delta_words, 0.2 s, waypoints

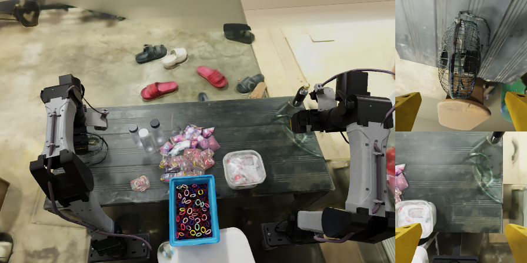R 347 630 408, -5 89 44, 100 2 7, 94. L -447 740 455, -32 94 6, 26 15 -95, 94. Camera 935, -2 85 52, 100 2 0

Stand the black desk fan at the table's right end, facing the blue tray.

L left 2 down 2 away 10 tipnear 1 cw 4 tipleft 3
